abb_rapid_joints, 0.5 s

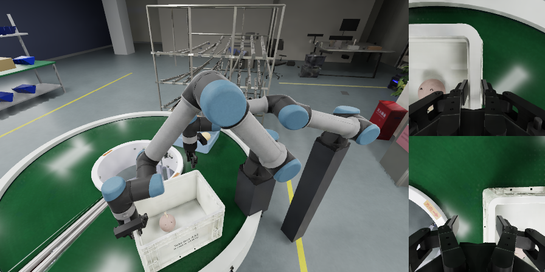R joints -113 -15 22 -97 -90 157, 228 581 278, 0 0 -100, -100 0 0, 55. L joints -100 -48 98 -137 -90 257, -19 932 223, -1 -6 -100, -4 100 -6, 20. Camera -535 871 991, 75 -37 -55, -44 -90 0
T_ROB_R: MoveAbsJ [-113.1,-14.9,21.8,-97.1,-90.0,156.9], vmax, fine, tool0;
T_ROB_R: g_MoveTo 55.0;
T_ROB_L: MoveAbsJ [-100.4,-48.0,98.5,-137.0,-90.3,257.5], vmax, fine, tool0;
T_ROB_L: g_MoveTo 20.3;

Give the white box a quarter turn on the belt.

T_ROB_R: g_MoveTo 54.6;
T_ROB_L: MoveAbsJ [-105.9,-57.9,118.5,-147.3,-91.0,253.3], vmax, fine, tool0;
T_ROB_L: g_MoveTo 0.0;
